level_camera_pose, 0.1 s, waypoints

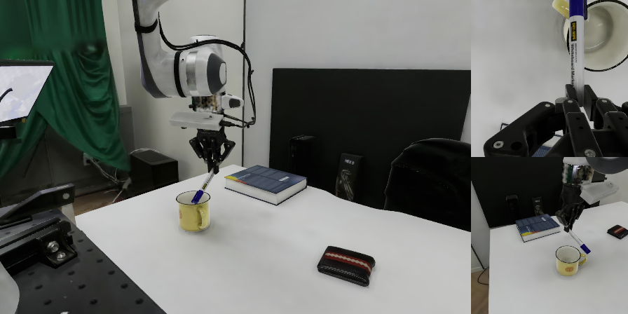R -62 275 811, 3 100 9, -91 -1 41, 15. Camera 441, 0 28 96, 100 0 0
R484569453503600509409499541015

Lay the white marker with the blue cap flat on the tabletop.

R484570445505599511408500538000
